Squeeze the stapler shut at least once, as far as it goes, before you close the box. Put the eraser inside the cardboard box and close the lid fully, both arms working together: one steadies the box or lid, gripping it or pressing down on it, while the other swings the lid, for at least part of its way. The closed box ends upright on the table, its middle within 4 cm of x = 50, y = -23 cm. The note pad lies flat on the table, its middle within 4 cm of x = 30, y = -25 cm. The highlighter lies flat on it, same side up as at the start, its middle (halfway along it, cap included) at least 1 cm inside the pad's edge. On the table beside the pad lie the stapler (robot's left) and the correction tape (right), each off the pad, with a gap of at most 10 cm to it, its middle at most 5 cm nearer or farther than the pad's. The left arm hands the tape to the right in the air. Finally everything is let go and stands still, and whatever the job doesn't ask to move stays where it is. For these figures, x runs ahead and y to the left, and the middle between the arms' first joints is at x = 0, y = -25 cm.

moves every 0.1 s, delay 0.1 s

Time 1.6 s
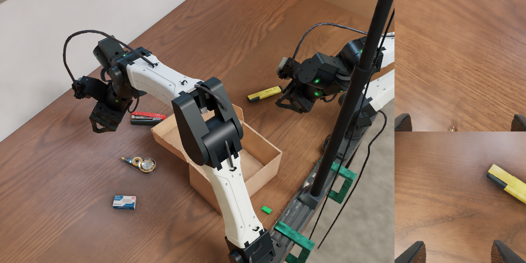C551 R550710446446574540554494584041 L436708428451587508522504597063

R453483455491520501500 L527526558504488501500
R471488442488519498500 L539531547504490501500
R485490435486520498500 L543532542503491502500
R492496444486518500500 L537527532503492502500
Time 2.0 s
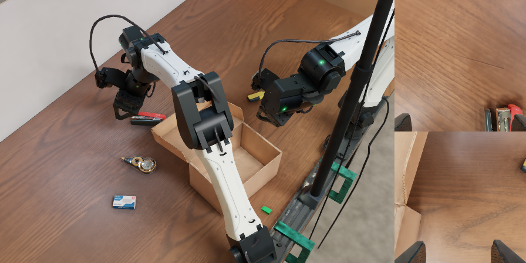C551 R538708431462582543565490576041 L448719446454589504515503599063

R494504455486516502500 L530523526502493503500
R498504475490512502500 L514511516502494504500
R498500485494508502500 L502502509502496504500
R497496492496505503500 L495496505502497504500
